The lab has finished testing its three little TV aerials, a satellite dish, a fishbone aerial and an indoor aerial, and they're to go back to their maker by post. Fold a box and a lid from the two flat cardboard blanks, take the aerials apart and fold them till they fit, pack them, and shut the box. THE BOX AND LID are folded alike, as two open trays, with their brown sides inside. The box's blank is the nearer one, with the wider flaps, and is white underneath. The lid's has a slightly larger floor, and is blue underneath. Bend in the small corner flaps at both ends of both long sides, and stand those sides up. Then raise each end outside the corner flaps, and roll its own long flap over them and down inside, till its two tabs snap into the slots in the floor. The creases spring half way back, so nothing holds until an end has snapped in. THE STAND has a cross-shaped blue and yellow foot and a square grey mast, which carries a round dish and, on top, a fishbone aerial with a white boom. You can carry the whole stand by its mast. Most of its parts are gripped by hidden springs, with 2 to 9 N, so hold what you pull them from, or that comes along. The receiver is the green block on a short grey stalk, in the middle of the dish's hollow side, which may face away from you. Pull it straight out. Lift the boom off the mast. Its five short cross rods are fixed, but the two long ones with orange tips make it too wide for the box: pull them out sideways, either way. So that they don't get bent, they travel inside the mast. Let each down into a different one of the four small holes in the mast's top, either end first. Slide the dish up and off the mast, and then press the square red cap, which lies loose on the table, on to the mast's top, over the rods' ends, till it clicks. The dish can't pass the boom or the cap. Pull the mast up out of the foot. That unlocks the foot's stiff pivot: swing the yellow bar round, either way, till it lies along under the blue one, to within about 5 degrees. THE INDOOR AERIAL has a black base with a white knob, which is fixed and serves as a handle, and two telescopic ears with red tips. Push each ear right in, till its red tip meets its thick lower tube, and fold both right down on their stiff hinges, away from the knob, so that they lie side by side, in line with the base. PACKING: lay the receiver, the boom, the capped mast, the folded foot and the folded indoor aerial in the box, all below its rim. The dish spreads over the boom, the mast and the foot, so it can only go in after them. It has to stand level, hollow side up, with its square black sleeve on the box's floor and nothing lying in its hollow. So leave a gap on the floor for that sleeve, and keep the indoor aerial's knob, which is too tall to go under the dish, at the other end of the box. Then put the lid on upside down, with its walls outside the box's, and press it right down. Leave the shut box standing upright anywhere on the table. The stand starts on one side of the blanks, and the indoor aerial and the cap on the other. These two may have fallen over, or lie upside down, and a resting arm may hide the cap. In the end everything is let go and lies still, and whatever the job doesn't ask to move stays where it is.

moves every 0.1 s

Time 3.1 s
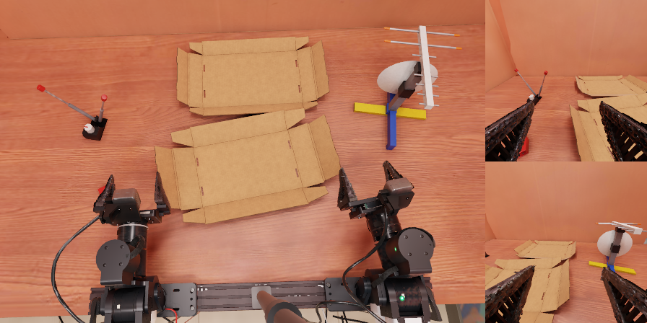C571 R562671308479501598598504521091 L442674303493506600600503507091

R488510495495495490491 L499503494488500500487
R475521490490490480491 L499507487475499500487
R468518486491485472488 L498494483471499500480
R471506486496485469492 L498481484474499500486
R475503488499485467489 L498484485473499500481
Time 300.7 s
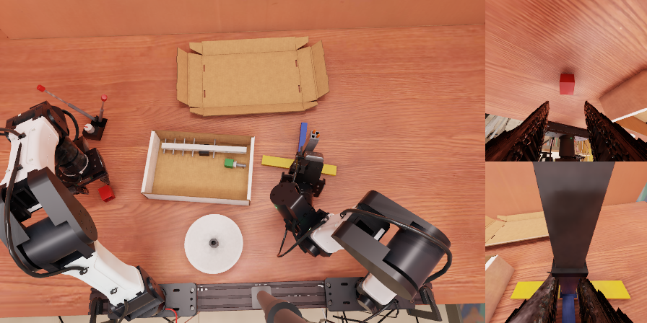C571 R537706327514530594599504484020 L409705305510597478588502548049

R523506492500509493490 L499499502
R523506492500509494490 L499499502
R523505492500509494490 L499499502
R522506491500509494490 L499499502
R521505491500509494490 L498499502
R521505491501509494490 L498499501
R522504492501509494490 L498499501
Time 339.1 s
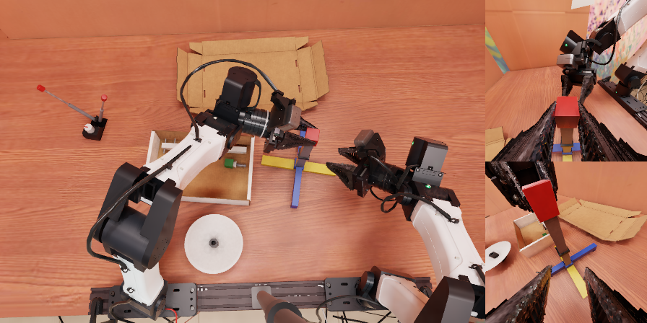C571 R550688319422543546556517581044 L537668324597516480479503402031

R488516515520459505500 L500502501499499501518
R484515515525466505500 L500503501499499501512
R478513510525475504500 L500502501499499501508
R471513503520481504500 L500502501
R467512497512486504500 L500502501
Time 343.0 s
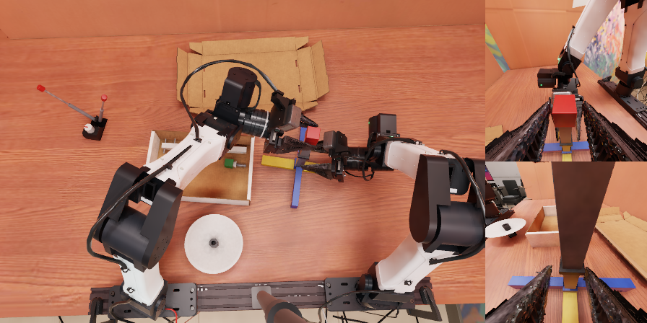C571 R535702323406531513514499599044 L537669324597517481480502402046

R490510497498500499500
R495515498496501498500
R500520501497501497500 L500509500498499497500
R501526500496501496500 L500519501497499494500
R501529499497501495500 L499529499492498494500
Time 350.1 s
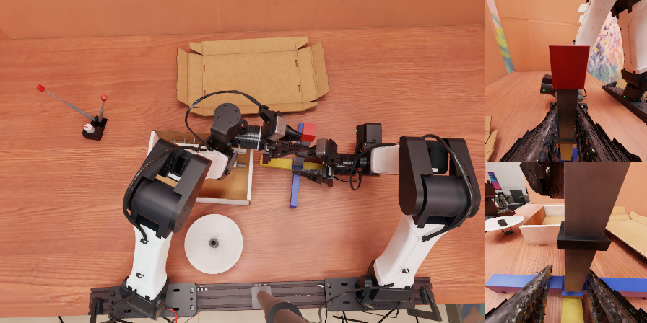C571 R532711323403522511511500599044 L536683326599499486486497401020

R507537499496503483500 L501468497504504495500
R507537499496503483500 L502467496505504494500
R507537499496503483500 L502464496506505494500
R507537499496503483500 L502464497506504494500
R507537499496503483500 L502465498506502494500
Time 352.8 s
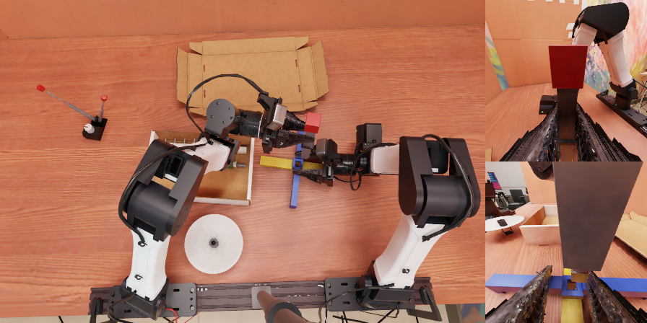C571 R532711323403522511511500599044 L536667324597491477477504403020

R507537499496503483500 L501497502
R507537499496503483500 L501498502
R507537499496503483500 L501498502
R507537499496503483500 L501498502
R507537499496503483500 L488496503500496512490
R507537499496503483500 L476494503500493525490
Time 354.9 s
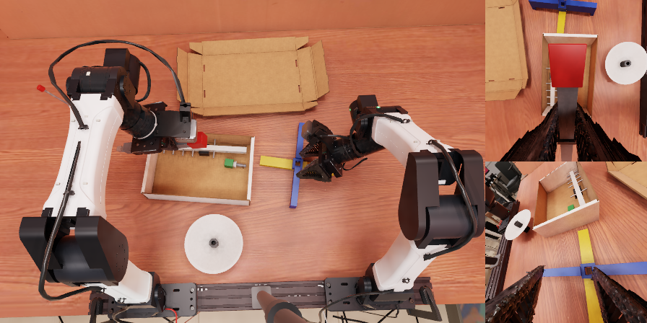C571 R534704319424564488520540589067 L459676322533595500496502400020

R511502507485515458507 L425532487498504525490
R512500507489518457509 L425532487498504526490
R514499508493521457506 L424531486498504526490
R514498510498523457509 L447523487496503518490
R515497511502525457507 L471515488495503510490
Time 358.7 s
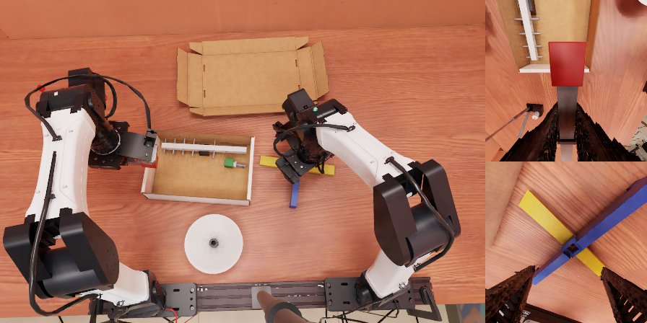C571 R536710319498600497580504560090 L432685317501600499492499400020

R510508506503500495500 L500503500
R510508506503500495500 L501503500
R510509506502500495500 L501503500
R510508505502500495500 L500503500
R509506504502500495500 L500503500
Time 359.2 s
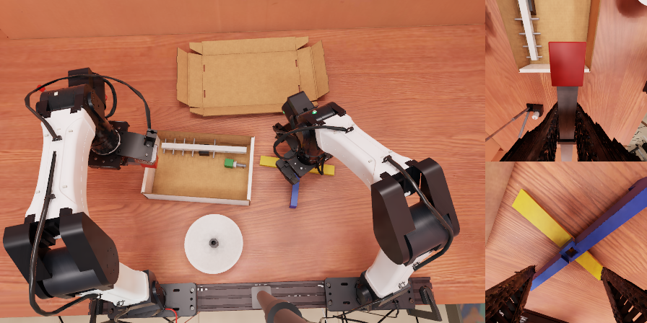C571 R537712320498600498580503560090 L432685317501600499492499400020

R509503504502500496500 L500503500
R509502505502500496500 L501503500
R508502505502500496500 L501503500
R508502505502500496500 L501503500
R508502505502500496500 L501503500
R508502505502500496500 L501503500
R508502505502500496500 L501503500
R508502505502500496500
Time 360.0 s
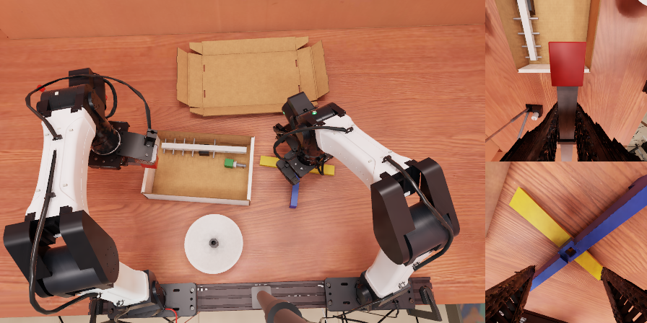C571 R537712320499600498580502560090 L432686317501600498492498400020

R506502504501499496500
R505502503
R503501503
R501499502
R501498503
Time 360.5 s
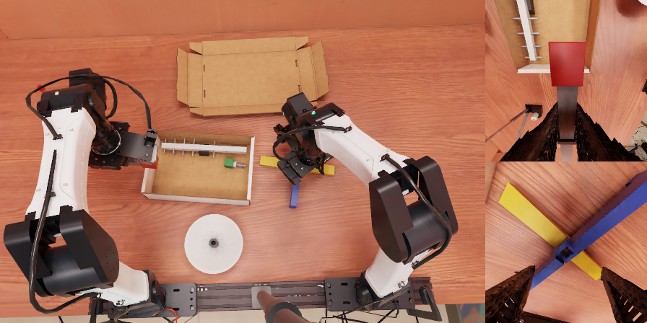C571 R539713320502600499580499560090 L432686317501600498492498400020

R501498502
R500499502
R500498502
R500498502
R500498502
R500498502
R501498502
R500498502
R500499502
R500498502
R498503505501500502500
R495507508500501503500
R496511507
R497511505
R498508505
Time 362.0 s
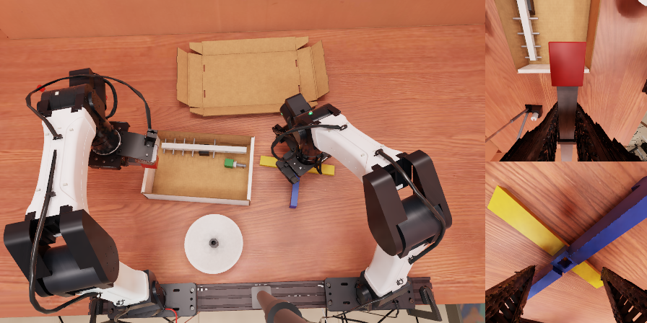C571 R538717322502600499580499560090 L432686317501600498492498400020

R499505502
R500506500
R500509499
R501511498
R501511496
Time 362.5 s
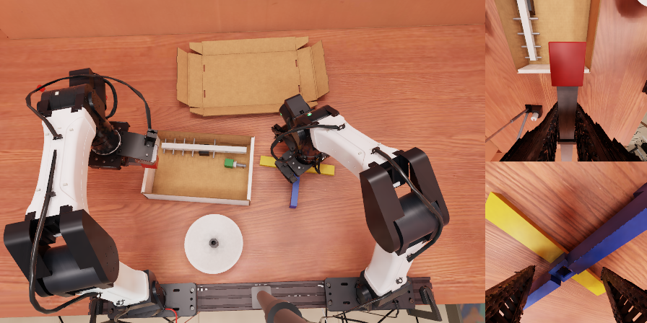C571 R538719323502600500580499560090 L432686317501600498492498400020

R501508497
R501505498
R500503498
R500503498
R500503498
R500503498
R500503498
R500503498
R501502498
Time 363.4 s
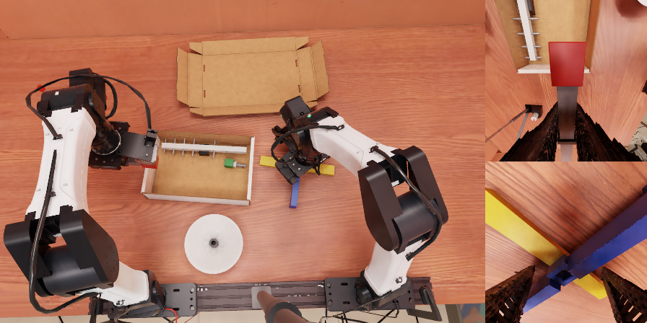C571 R538720322501600499580500560090 L432686317501600498492498400020

hold
hold
hold
R500500499500500500460
R500500499500500500460
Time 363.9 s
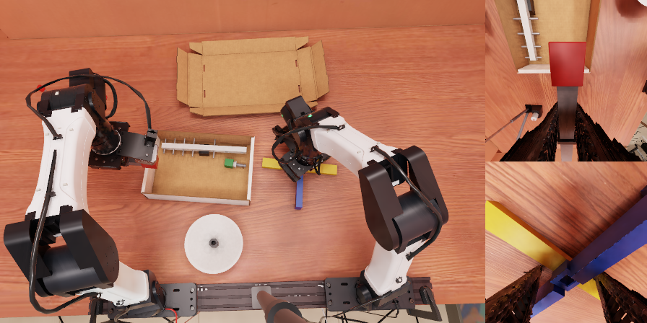C571 R538720323500600499580500560070 L432686317501600498492498400020

R501500499500500500460
R500500499500500500460
R501500499500500499460
R501501498499500499465
R501501498499500499465
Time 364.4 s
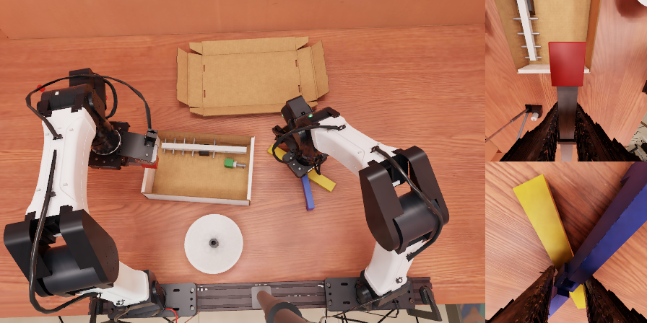C571 R537720323499600499580501560036 L432686317501600498492498400020

R501501498499500499465
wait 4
R501500499
hold
R500499500500500499505
R500498500
R500498500500500499514
R500497500500500500509
R499496501501500500519
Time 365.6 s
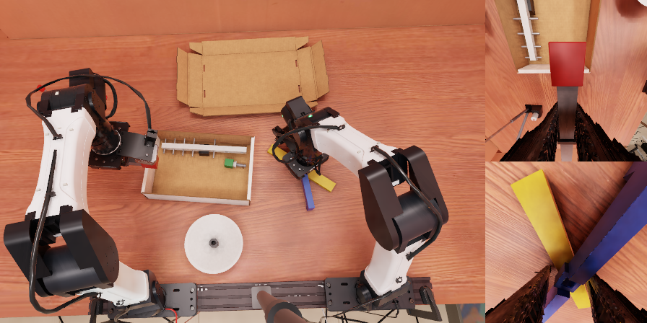C571 R538721322500600499580501560049 L432686317501600498492498400020

R499495502501500500513
R502495498501502500524
R505496494501504500517
R507496491501505500523
R509494491502506501515
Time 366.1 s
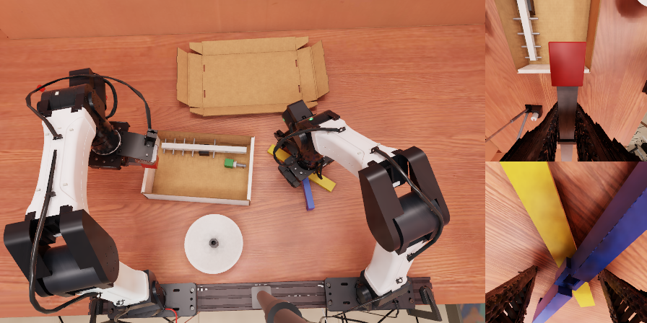C571 R539722319501600496580501559083 L432686317501600498492498400020

R511493489503506501507
R512492487503505501500
R511492486503503501500
R509492489503502501500
R507492493503502502500
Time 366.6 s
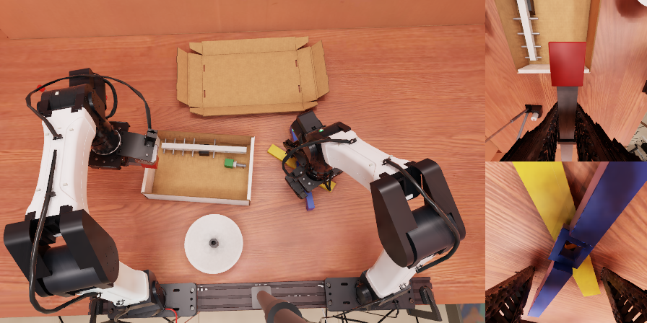C571 R544722312502600495583501556090 L432686317501600498492498400020

R503492499504502502500
R502492499504501502500
R502492499504501502500
R503492497504501502500
R503491498504500502500
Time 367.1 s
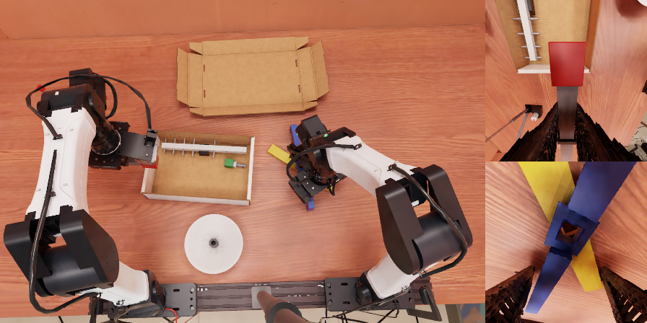C571 R546722309502600495583501555090 L432686317501600498492498400020

R503491497504500502500
R502491500504500502500
R500491503504500502500
R499491505504500502500
R498491505504500502500
R498491505504500502500
R498491505504500502500
R498491505504500502500
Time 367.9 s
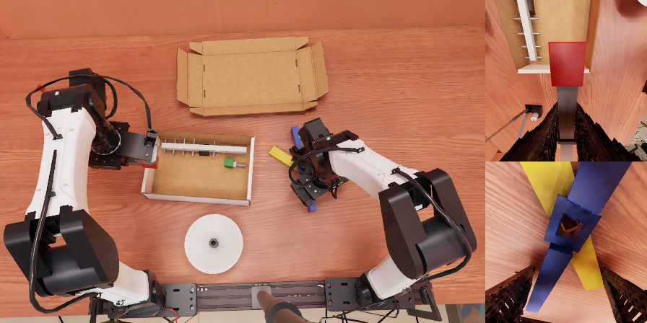C571 R547722308502600495583501555090 L432686317501600498492498400020

R498491505504500502500
R499493505504500502500
R499495503503500501500
R499498502
hold
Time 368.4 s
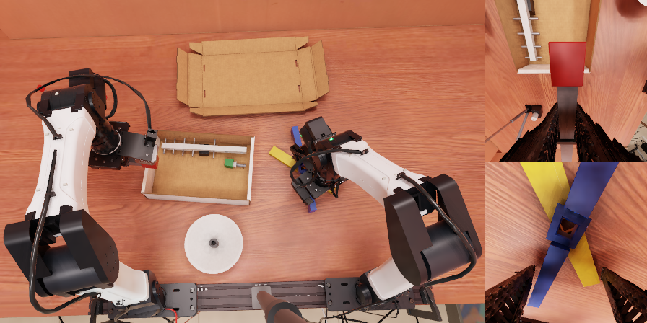C571 R547720309501600498584500555090 L432686317501600498492498400020

hold
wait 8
R501501498500500500493
R503502496500500500493
R504503495499500500488
R504504494499500500491
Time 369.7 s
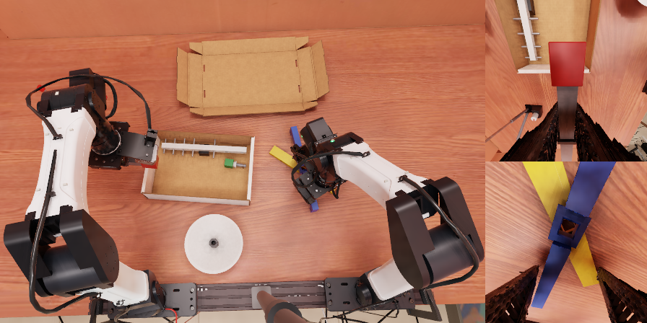C571 R547719309500600500584500555078 L432686317501600498492498400020

R503504494499500500460
R503504494498500500460
R503504495497500500460
R502504496497500500461
R502504497498500500474
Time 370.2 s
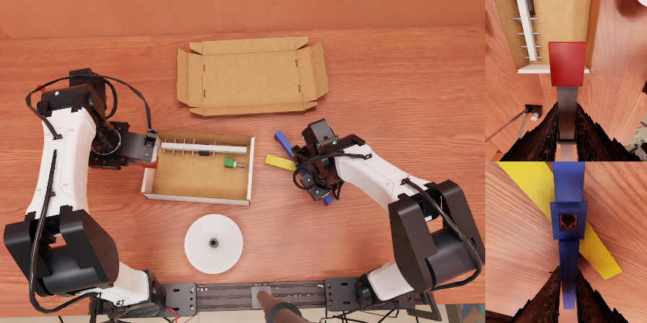C571 R547719308499600500583501555015 L432686317501600498492498400020

R502504497498500499485
R503504497498500499485
R503504497498500499485
R503504497
R503504497
R503504497
R503504497
R502504497
R502504497
R502504497
R502504497
R502504497
R502504497
R501501497499500499514
R501499497
R500496498500499500517
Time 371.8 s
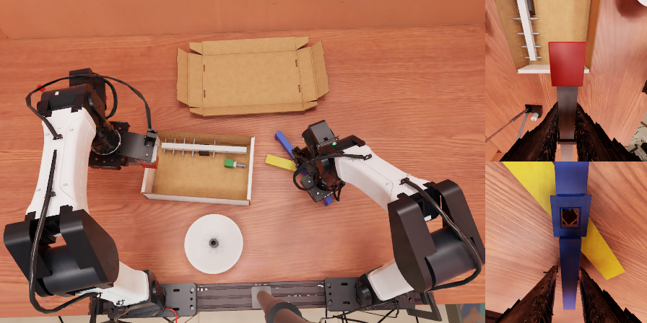C571 R548720307499600499583501555030 L432686317501600498492498400020

R499492501502498500506
R501492504502493500517
R503491507502489500515
R505490509502486500521
R505489512502483501515
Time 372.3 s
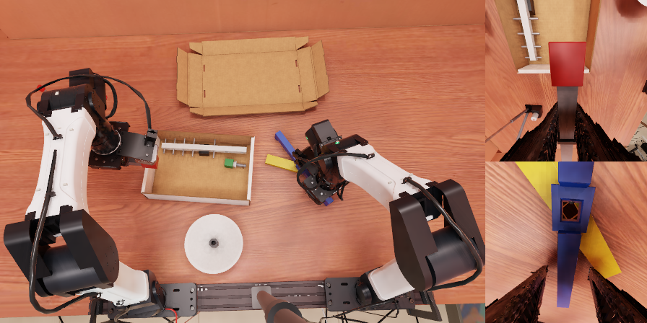C571 R550720307500600497578502563058 L432686317501600498492498400020

R503488514502483501521
R502488517503482501514
R499489517504486501507
R500490515503486501515
R501490515502486501515
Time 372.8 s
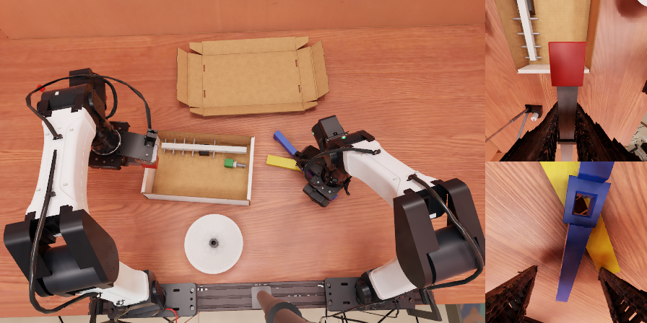C571 R552719309500600497565502576087 L432686317501600498492498400020

R500490515502488500507
R498491514503492500500
R497491512503495500500
R497491511503497501500
R497491511503498501500
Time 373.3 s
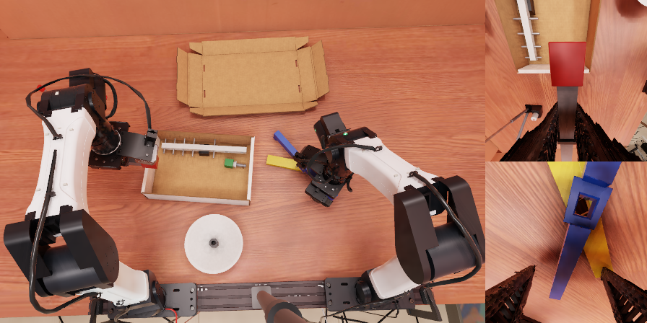C571 R553719310500600496559503581090 L432686317501600498492498400020

R496491511503499501500
R496491511503499501500
R496492511503500501500
R496492510503500500500
R496492510503500500500
R496492510503500500500
R496491510503500501500
R496491510503500501500
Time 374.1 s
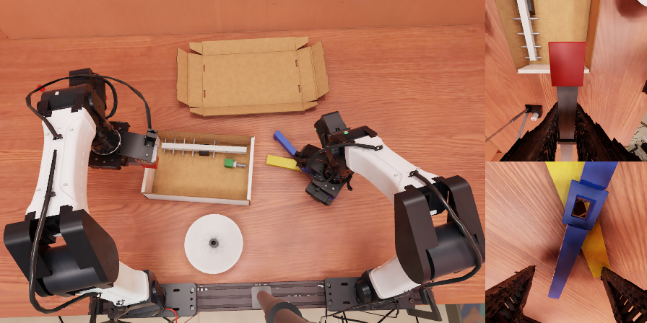C571 R553718310500600497559503581090 L432686317501600498492498400020

R496493509503500501500
R497494507
R497494507
R497494507
R497494507
R497494507
R497494507
R498495505
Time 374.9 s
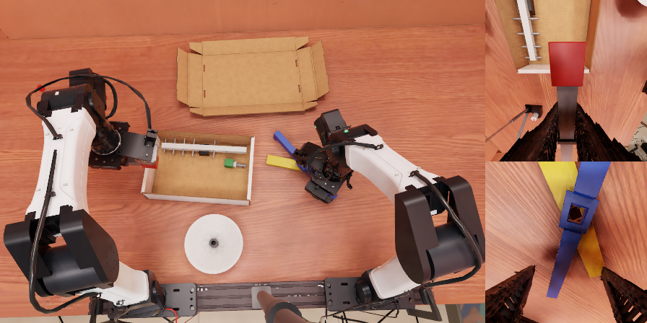C571 R553717312500600498559502581090 L432686317501600498492498400020

R498496503
R499497501
R499497501
R499498501
R499498501
R500498505501497500500
R502498509501495500500
R503499511501493500500
R505501511500492500500
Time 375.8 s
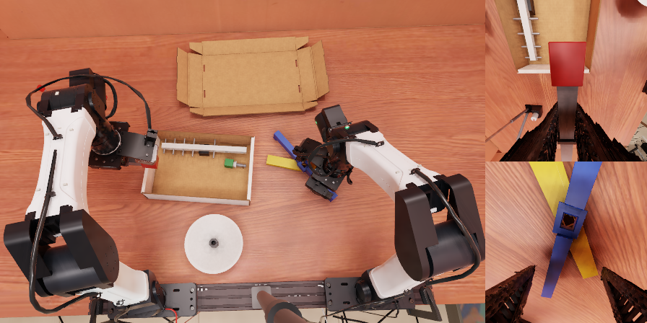C571 R553717315499600500555501583090 L432686317501600498492498400020

R504501507499493500500
R502500504499495500500
R501504501
R501508500
R502510499
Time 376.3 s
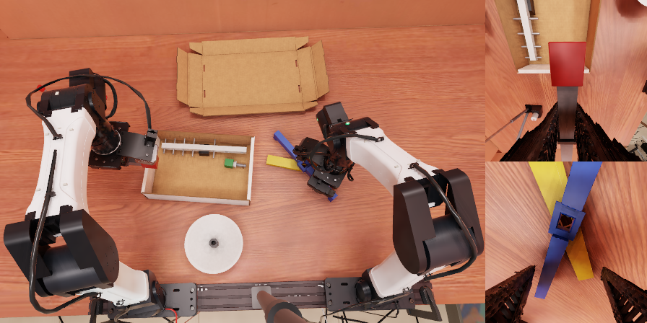C571 R553717316500600498551502586090 L432686317501600498492498400020

R502512498
R502513497
R503515494
R504514492
R504511492
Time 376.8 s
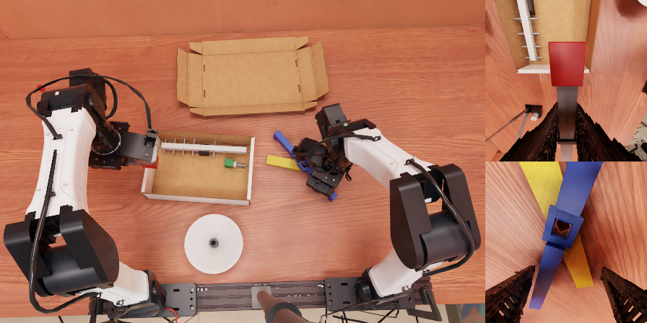C571 R553720317499600499551501586090 L432686317501600498492498400020

R503508493
R503507494
R503507494
R503507494
R503507494
R503507494
R502506495
